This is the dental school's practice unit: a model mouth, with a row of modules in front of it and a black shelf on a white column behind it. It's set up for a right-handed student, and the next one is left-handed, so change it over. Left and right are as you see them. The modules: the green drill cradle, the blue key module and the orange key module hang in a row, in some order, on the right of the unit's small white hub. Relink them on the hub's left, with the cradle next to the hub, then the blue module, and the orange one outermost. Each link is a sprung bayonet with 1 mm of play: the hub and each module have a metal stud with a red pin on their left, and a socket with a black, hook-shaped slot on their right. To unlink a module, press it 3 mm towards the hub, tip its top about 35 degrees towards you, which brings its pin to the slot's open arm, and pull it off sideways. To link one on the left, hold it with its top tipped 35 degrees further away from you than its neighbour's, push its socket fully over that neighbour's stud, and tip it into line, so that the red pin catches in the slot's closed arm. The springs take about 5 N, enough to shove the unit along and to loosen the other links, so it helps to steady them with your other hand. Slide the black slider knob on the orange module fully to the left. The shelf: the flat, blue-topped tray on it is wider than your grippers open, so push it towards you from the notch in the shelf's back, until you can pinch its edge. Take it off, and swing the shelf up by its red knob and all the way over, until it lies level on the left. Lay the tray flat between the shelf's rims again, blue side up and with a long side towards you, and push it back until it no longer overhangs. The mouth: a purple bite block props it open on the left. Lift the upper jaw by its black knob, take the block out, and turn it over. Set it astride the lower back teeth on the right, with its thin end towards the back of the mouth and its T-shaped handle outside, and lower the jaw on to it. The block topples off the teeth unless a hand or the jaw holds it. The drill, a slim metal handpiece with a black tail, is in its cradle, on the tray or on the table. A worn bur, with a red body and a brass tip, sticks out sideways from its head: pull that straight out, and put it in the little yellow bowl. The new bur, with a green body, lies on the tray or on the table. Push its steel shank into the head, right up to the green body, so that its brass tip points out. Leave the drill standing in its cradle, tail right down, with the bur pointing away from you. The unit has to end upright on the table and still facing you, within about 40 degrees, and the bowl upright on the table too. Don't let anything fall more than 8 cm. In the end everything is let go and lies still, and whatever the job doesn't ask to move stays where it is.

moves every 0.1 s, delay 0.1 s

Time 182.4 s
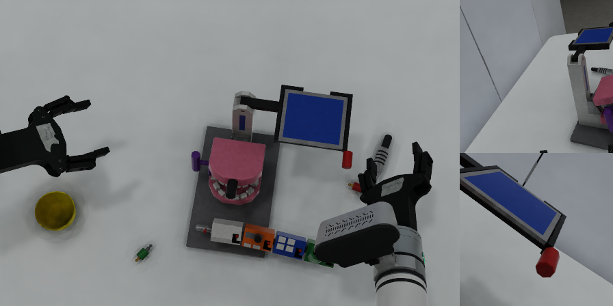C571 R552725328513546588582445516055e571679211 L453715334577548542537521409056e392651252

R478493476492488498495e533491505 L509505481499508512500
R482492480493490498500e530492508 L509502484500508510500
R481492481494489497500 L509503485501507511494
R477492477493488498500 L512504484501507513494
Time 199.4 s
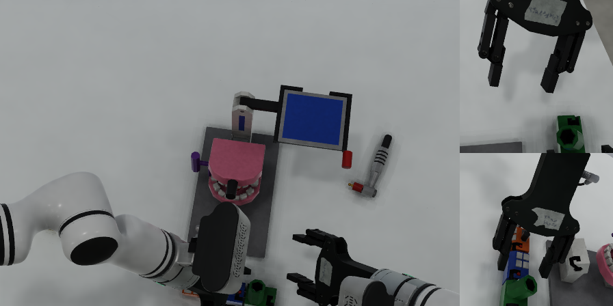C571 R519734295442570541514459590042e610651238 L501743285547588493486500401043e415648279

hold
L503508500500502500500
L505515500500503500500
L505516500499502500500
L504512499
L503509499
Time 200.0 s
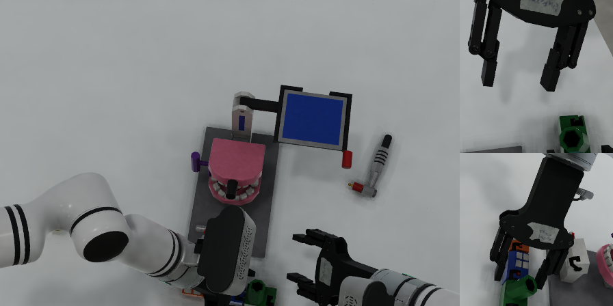C571 R519733295442570541514459590042e610651238 L502748285547588492482500402043e417651279

L503508498
L504507499
L504507499
L504507499
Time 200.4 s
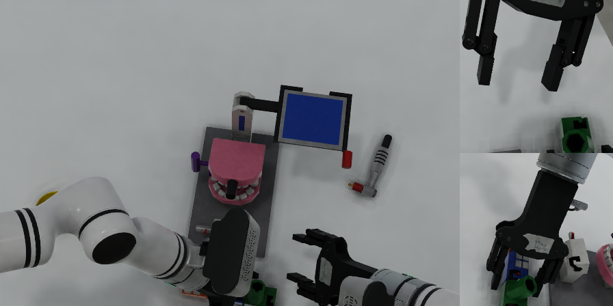C571 R519733295442570541514459590042e610651238 L503751285547588491482500402043e419653278

L503507499
L501504499500501500460
L500501500500501500460
L500500500499500500471
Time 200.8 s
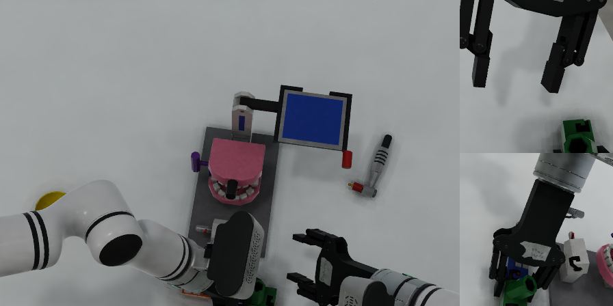C571 R519733295442570541514459590042e610651238 L504753284547588491481500402029e421654278

L500500500500500500474
L500500500500500500474
L500500500500500500473
hold
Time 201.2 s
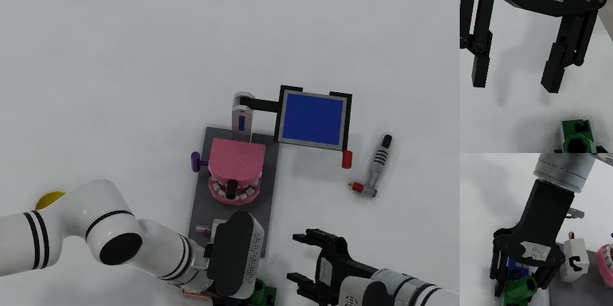C571 R519733295442570541514459590042e610651238 L505753284547588491481500402028e421654278

hold
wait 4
L496488501
L492477501
L479478504498500500490
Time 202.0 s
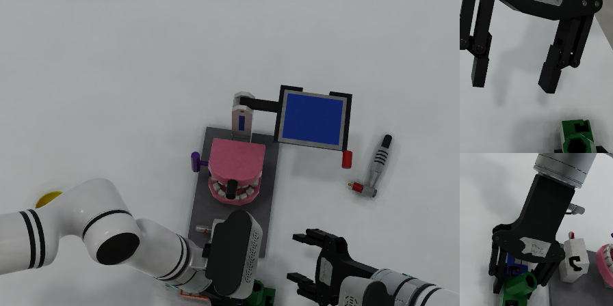C571 R519733295442570541514459590042e610651238 L504750284547588490482499402028e419652278

L469485506497500501490
L461490506496498502490
L476493504497498500490
R492501504 L476494506497498500490
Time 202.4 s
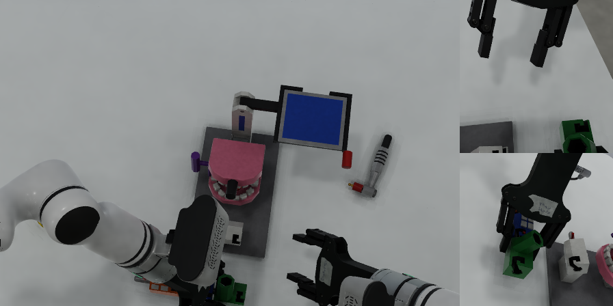C571 R519733295442570541514459590042e609652238 L493745284546588486482494402028e411647277

R485503507 L471491507496499501490
R480503509 L462491511496498502490
R487502505 L475494508498498501490
R481503508 L480498516498498501490
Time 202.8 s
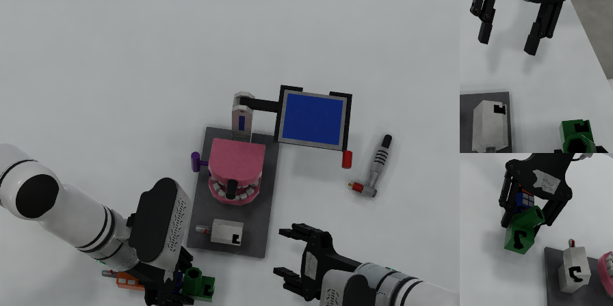C571 R514734297442570541513458590042e606656241 L482741286546587482483489402028e405644275

R473506512 L481498525497499500490
R465505515 L478499533497497501490
R474507512 L488500531498498501490
R483508508 L497502528
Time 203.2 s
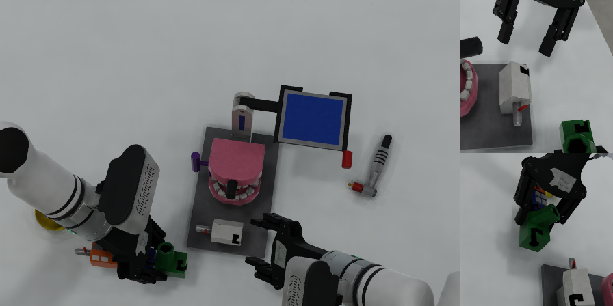C571 R503736302442570541513458590042e599662245 L473741295545587480484486402028e406644276

R490509506e491503510 L502502523
R491507505e493502510 L501502518499500499490
R492505503 L501501515
R494504502 L502501511
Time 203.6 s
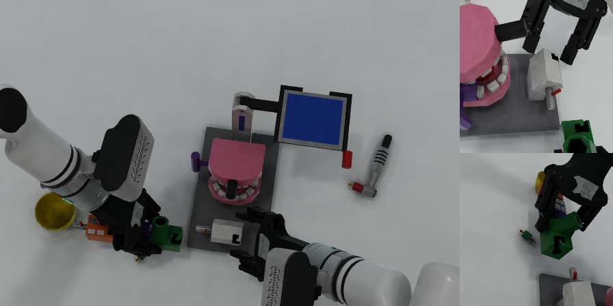C571 R499739304442570541514458590042e594664249 L471742304545587479484485402028e413645279

R494504502 L505500506
R494505502 L507500503
R494506502 L508499503
R494506502 L507499503
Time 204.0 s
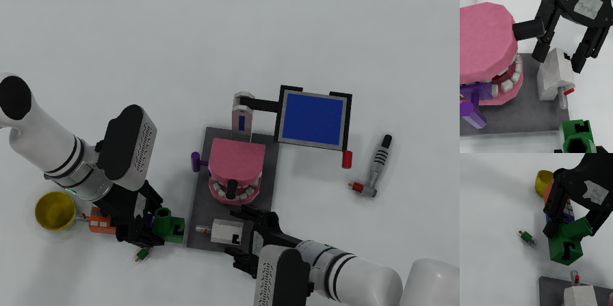C571 R497741306442570541514458590042e592665250 L472743307545587479485485402028e417646281

R494506502 L507499503
R494505502 L506499503
R496502501500499501460 L504499502
R498500499500499501460 L503499500
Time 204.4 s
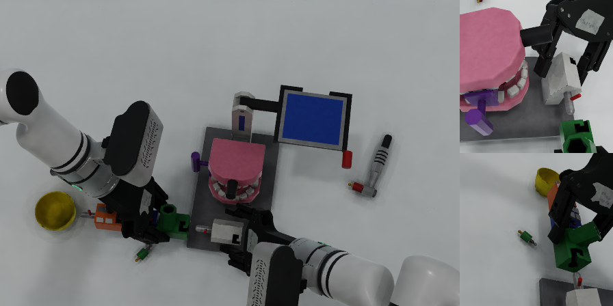C571 R496743307441570541514459590036e590666251 L474743308545587479485485402028e419646282

R500500500501500500470 L502499499
R500500500500500500472
R499500500500500500472
R499500500500500500472
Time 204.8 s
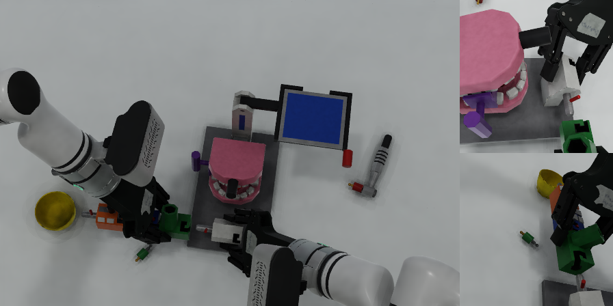C571 R495743306441570541513458590029e590666251 L474743308546587479485485402028e420646282

hold
hold
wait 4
L502500501500500502490
R500500500 L504500502
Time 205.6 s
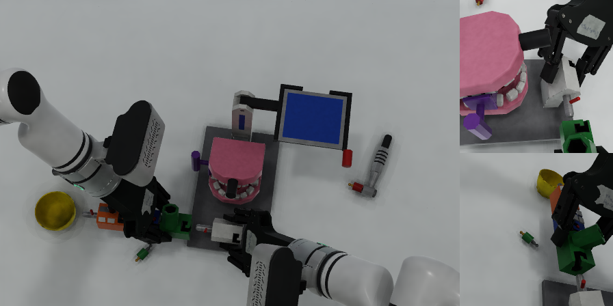C571 R495743306441570541513458590029e590666251 L475743308545587479485484402028e420646282

L505499501
L503500500
L503500499
L504501499
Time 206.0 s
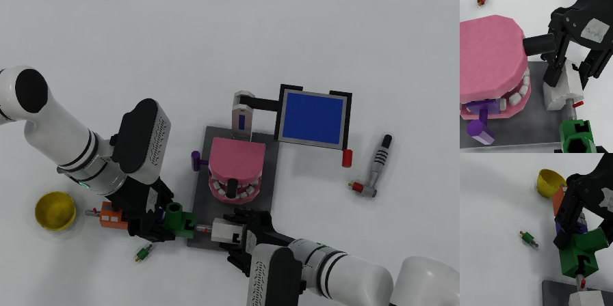C571 R495743306441570541513458590029e590666251 L476743308545587479485484402028e421646283

L505501499
L505500499
L505500499
L506500499
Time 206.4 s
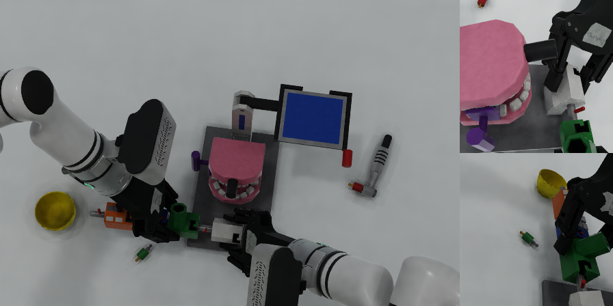C571 R495743306441570541513458590029e590666251 L478743308545587479485484402028e421646283

L508500499
L509500498
L508500498
L507500499
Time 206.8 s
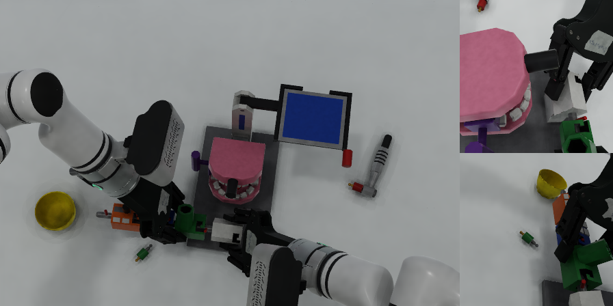C571 R495743306441570541513458590029e590666251 L480743307544587479485484402028e422646283

R498499500 L508500499
R496497500501500501490 L509500498
R495497499 L509499498
R494496499 L509498497500500501490
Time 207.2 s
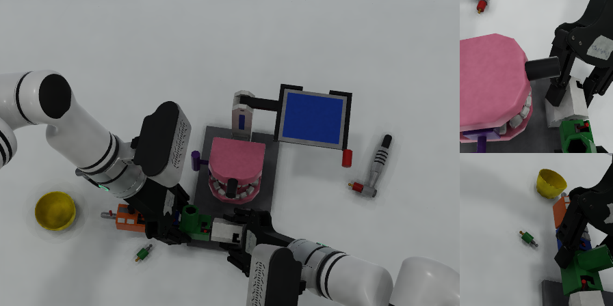C571 R495743306441569542513458590029e590666251 L482743307544588479485484402028e423646283

R494496499500499502490 L508498498500501498490
R494496499 L507499498500503495490
R494496499 L507499498501500497490
R494496499 L507498498503499499490
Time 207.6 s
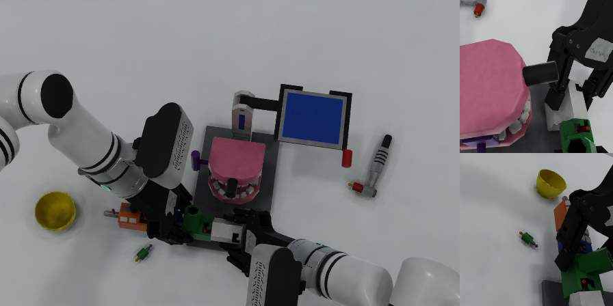C571 R495743307441569541513458590029e590666251 L482743307544587479484485402028e422646283

R494496499 L507498498510500497490
R494496499 L507498498515500496490
R494496499 L507498498517501495490
R494496499 L507497498517501495490
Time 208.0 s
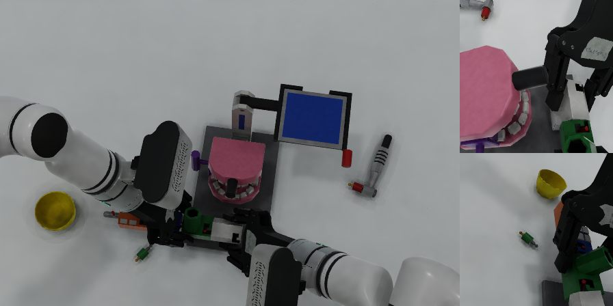C571 R495743307441569541513458590029e590666251 L482743308545589493484501401028e412645279

R494496499 L507498498517500494490
R494496499 L507498497517501494490
R494496499 L508497497517501495490
R494496499 L508497497517501495490
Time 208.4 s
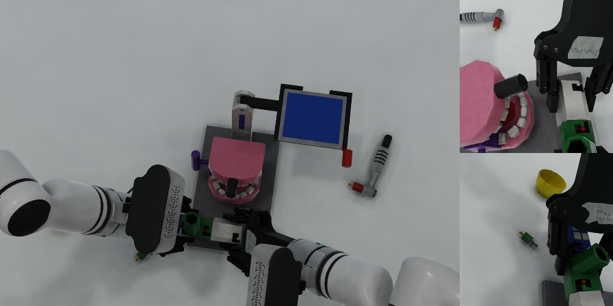C571 R495743307441569542513458590029e590666251 L483743308548586515485525404028e402644272

R494496498 L508497497516502494490
R494496498 L507497496515501494490
R495497499 L505498496508499496490
R497498499500499501490 L504500496
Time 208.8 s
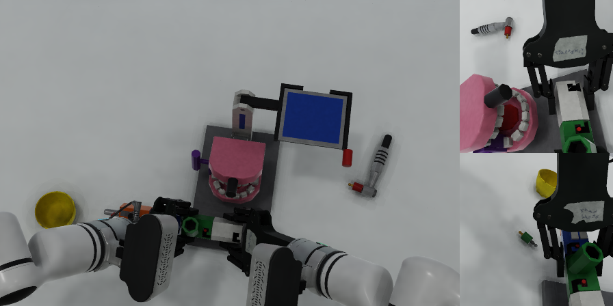C571 R495743307441569542513458590029e590666251 L483743308551579533485546413028e397651261

R500499499 L502500498499500500490
R502500500500500500490 L499500499
L498501500498500500490
R502501500 L498501500
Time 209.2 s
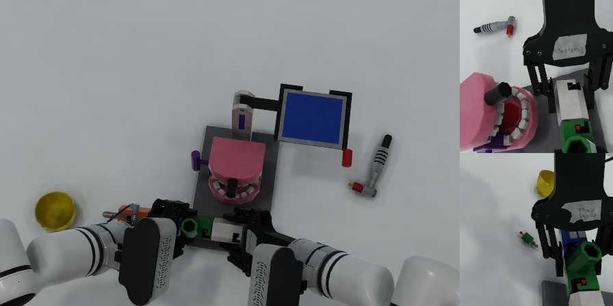C571 R495743307441569541513458590029e590666251 L482743308551579534487546412028e397653259

R502501500500501499490 L498501500498500501490
R502501500
R502501500
R502501501
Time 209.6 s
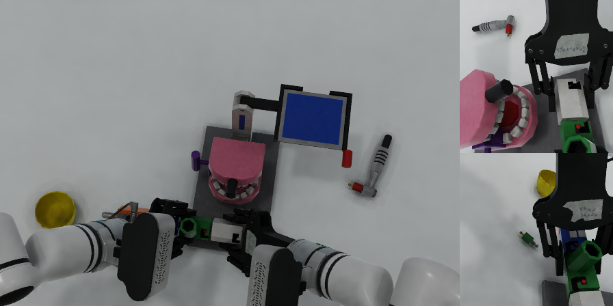C571 R495743306441569542513458590029e590666250 L482743308551580532487544411028e397651261

R502501501
R502501500
R502501500
R502500501
hold
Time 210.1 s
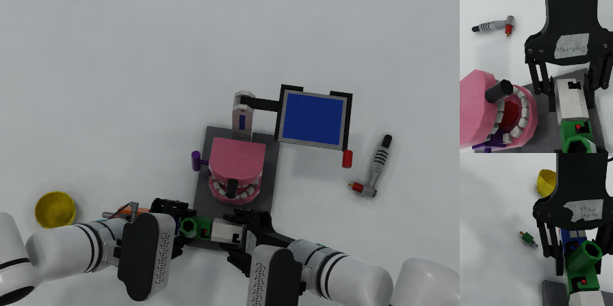C571 R495743306441569542513458590029e590666250 L482743308551580532486544411028e397651261

hold
L499500500500500500516
L500500500500500500516
L500500500500500500514
L502499500
L497491497
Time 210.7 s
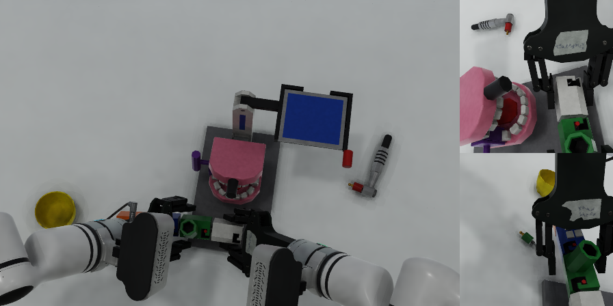C571 R495743306441569542513458590029e590666250 L481743308551580532486544411043e396650261

L492484494
L480480496500499502500
L471481498500498504500
L470486502500498504491
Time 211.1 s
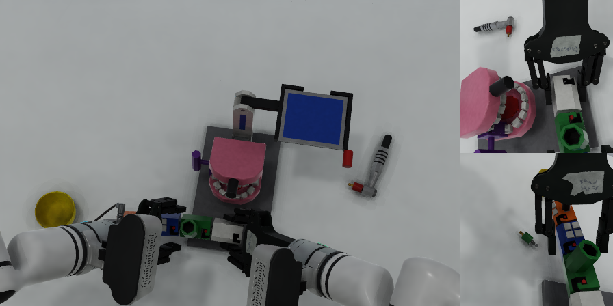C571 R495743306441569542513458590029e590666250 L477737306550581532486544411043e392646259

L474492504500498503491
L480495505500498503493
L485496503e495494495
L489497502500499502500e496496495
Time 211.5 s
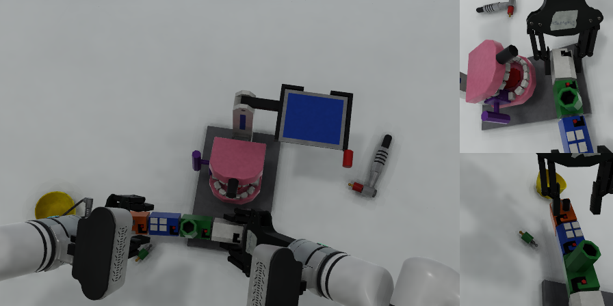C571 R495743306441569542513458590029e590666250 L467734307545583533486543411034e388639258

L490498502
L492497501
L492497501500500501500
L493498502500499502500
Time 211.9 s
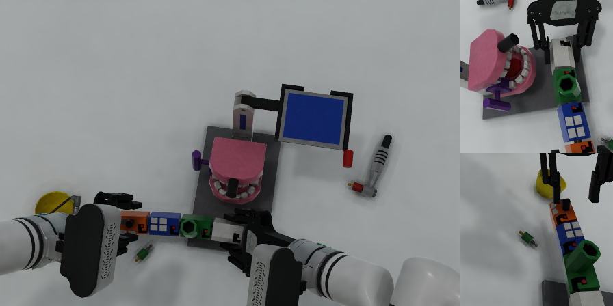C571 R496743307441569542513458590029e590666250 L463733308543584533487542410034e387637257

L494498502
L496498502
L498498501
hold
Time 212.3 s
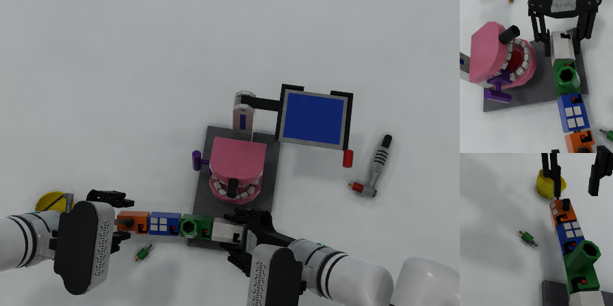C571 R496743307441569542513458590029e590666250 L461733308542585533487542410034e386635257

hold
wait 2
L502504497503495499494
L504509494506489497494
L507514492503492496495
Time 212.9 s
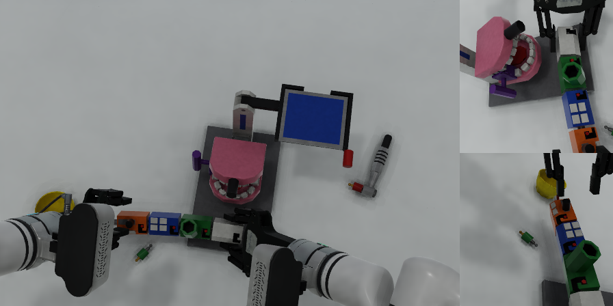C571 R496743307441569542513458590029e590666250 L460733309540583539491546412030e386638254

L508514496500496497500
L504508503
L503503501500499500474
L501501501500500500474
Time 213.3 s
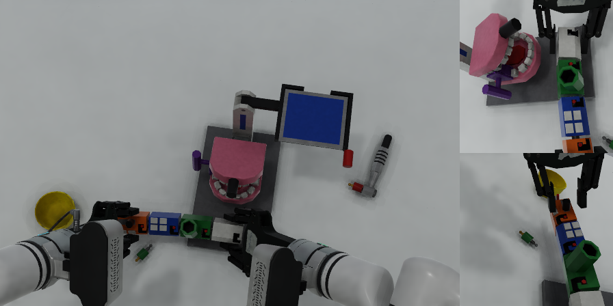C571 R496743307441569542513458590029e590666250 L463737308540581542497547412021e387648247

L501500500500500500486
L501500500500500500492
L501499500500500500492
L501500500500500500492
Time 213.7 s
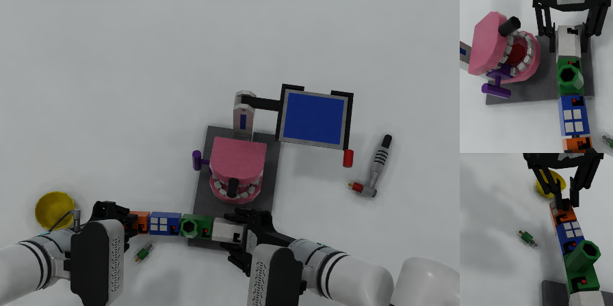C571 R496743307441569542513458590029e590666250 L463737308540581542497547412009e388648247

hold
hold
L498499502499501500492
L495498503499503501492
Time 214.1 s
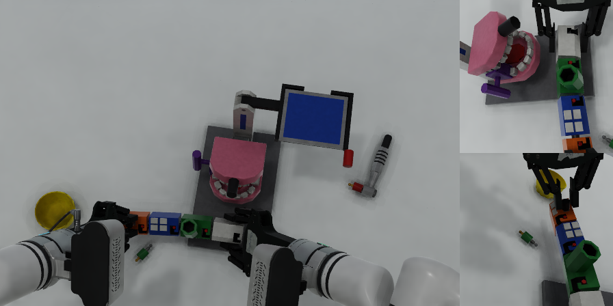C571 R496743307441569542513458590029e590666250 L463738308540582542497547412009e388648247

L495498504
L493499504499502502492
L492500504498503503492
L493499505500502502492
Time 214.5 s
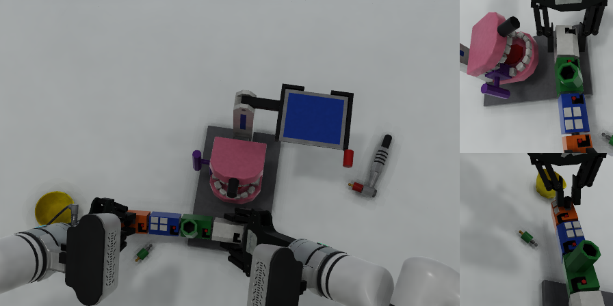C571 R496743307441569542513458590029e590666250 L462737308541583538493545411009e387644251

L493499505500502502492e499492505
L492500503499503502492
L493499504
L495499503
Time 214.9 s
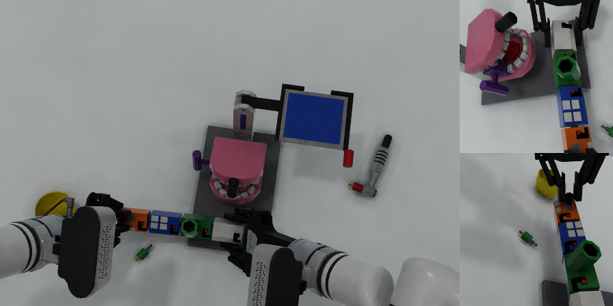C571 R496743307441569542513458590029e590666250 L460737309541584536489544411009e387640254

L496500502
L496501501
L496501501
L496501501
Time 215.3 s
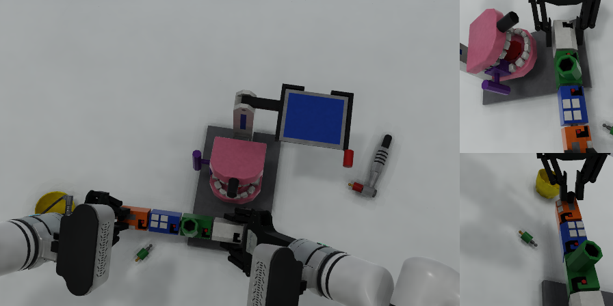C571 R496743307441569542513458590029e590666250 L460736310541584536489544411009e387639255

L497501501
L497501501
L497501501
L497501501
L497501500
L498501500
L498501500
L498501500
L498501500
L498501500
L498501500
R500500500500500500515 L499500500500500501518
R499500500500500500515 L500500500500500500518
R499500500501500500513 L502499500500500500514
L507497498
R506491493 L505486496500500496500
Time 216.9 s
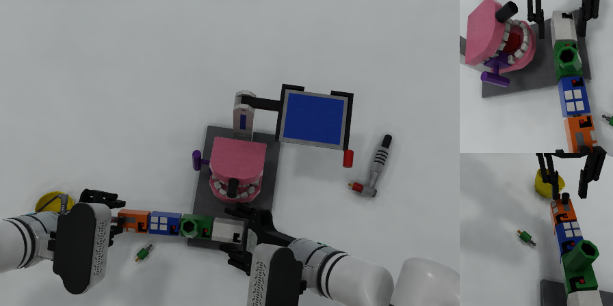C571 R496743307442569542514457589042e591666250 L457737310538585536488544411026e386638255

R514482488 L503475494501499494500
R514481490495505502500 L507471501502496489500
R509484493490509504500 L516473507502493483500
R502486498489512506500 L519477511501492482500
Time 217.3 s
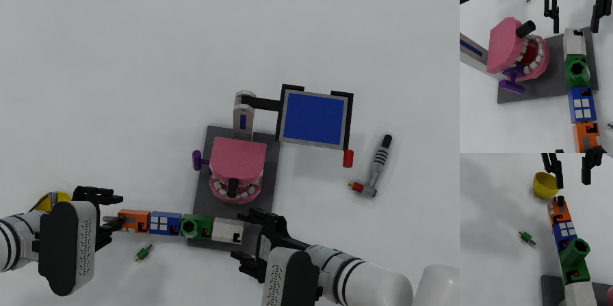C571 R500737303442571541518462591042e595664248 L459728310546579540497546412026e384634252

R500491501489513506500 L518480511500492482500
R498492500488514506500 L518486510498492483500
R498492500488514506500 L518490511495491484500e506494516
R497492501489514506500e495502503 L519493512493491485500
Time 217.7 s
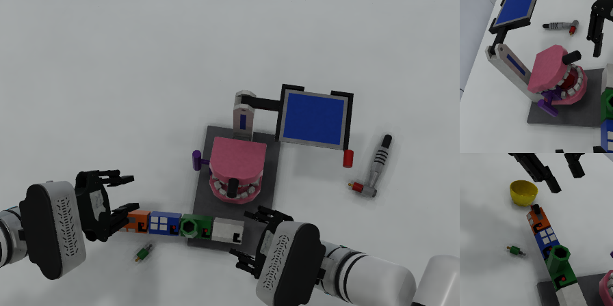C571 R501734303445573539538481590042e594665247 L464722315557568546520543412026e383632252

R498492501489514506500e495502504 L520495511493493486500
R498492501489513505500 L519499510490492487500e517493531
R498492502489514505500 L520501509490492487500e518498528
R497491502489514505496 L520502510489492487500
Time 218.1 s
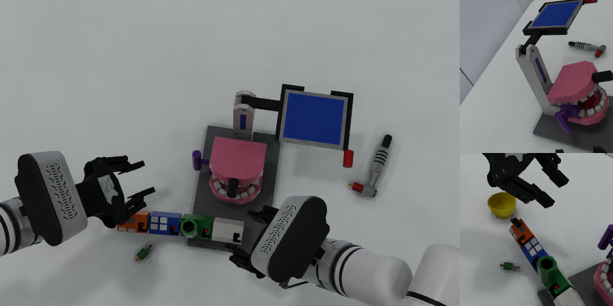C571 R501731303447576537557500582042e592666248 L469722320563562547539527412026e388629262

R497491501489514506495 L520504508488492488500
R498492501489515506500 L520504509489493489500e515510514
R498492501489515505500 L520505507488493488500e513514510
R497492501489515505500 L521508508488494489496
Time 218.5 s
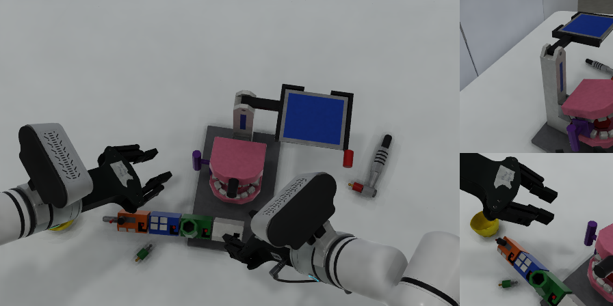C571 R500729304450579535573517566038e588669248 L474724325567559545554504416026e394631270

R497492502490515505500 L524509508489494490500
R498492502490515505500 L525509507494497493500
R498492502490515504500 L523509504498500496500
R498492503490515504500 L516505500
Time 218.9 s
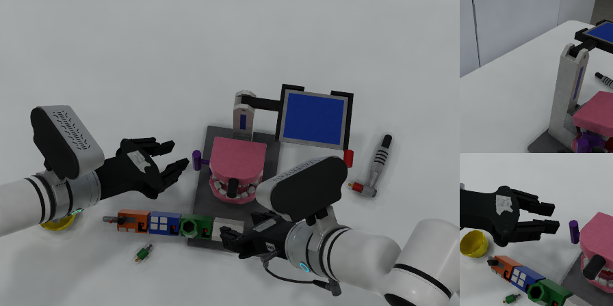C571 R500726304453582533584531544038e583671249 L479729330569557544560489421023e399636273

R498492503490515505500 L511500497e499509495
R499493504490516505500 L508499496e496508493
R499494505490516504500e492498512 L505499497
R499494506491516503495e493495515 L505500496
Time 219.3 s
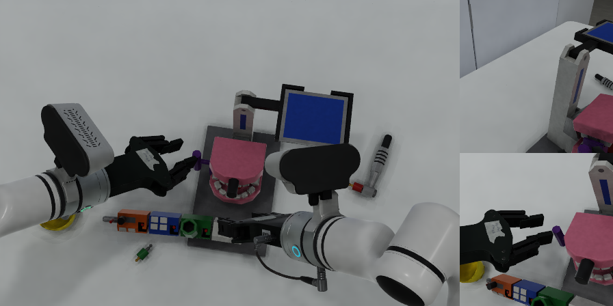C571 R499723305455584531589542518038e578672251 L482730331570557544559489420023e400639273

R500495507491516503495 L506498497
R501496510491516503495 L505498497e496506494
R500497512491516504500 L504499498e495507492
R500499516491515503500e494492517
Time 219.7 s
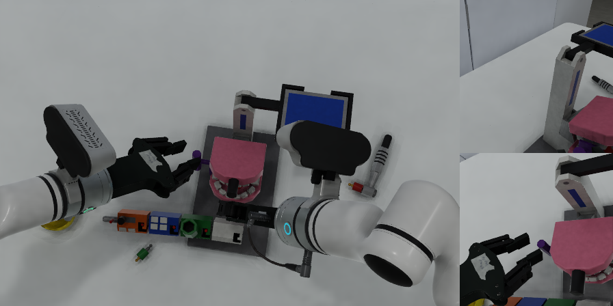C571 R499721308458586529588546491033e574671257 L483729330571556543559488420023e400640272

R500501517493513502500e497489518
R501501518496510501500
R501502510497505501500
R499504505
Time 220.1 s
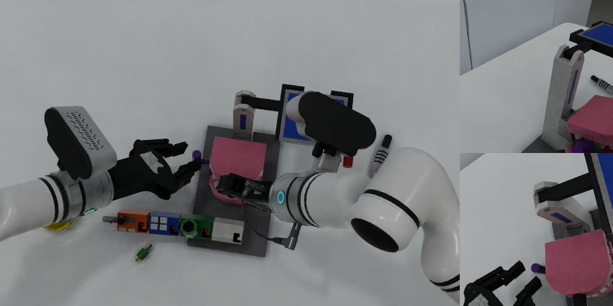C571 R499721314460588528584547473032e571668262 L483729330571556543559487420023e399641271

R497507504499501500500 Le496505494
R497507504e504495505 Le496505494
R497507503500501500500e506494506
R500507504
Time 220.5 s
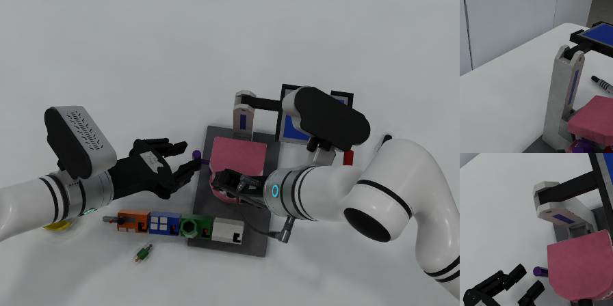C571 R497723315460588527583547471032e571667263 L483729330571556543559488420023e399643270

R499507504500501500500
R499505503
R499503501500501500468
R499501500500500500468e503497503
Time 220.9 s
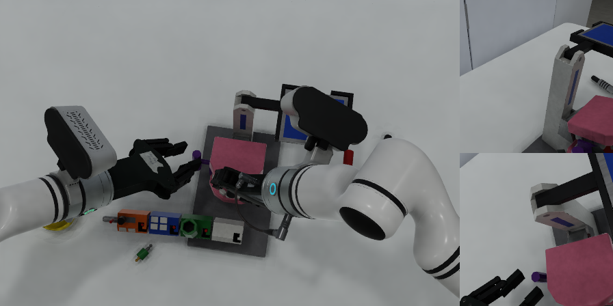C571 R497725316460588527583547470026e571667264 L483729330571556543559487420023e398643270

R500501500500500500481e503497503
R500501500500500500486
R500501500500500500486
R500501500500500500486
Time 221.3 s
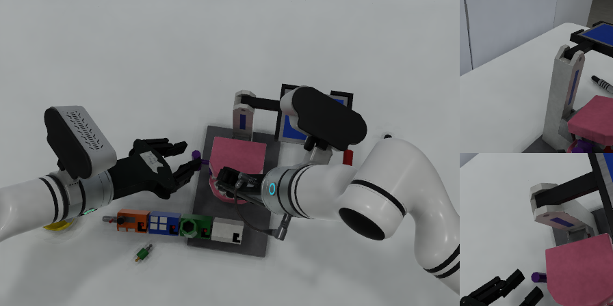C571 R497725317460588527583547470015e572666265 L483730330571556543559487420023e399643270

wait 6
L502502501500501499500
L505505502500502497500
L508506502
L510506503
L507503502500501500478
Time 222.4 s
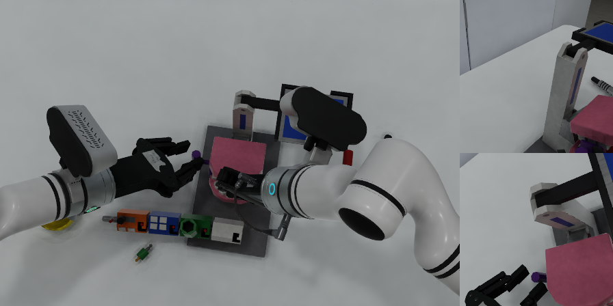C571 R497725317460588527583547470015e572666265 L485732331572554543558486420023e401645271

Re504496503 L503501500500501500478
Re504496503 L500499500500500500489
L500499500500500500490
L500500500500500500490
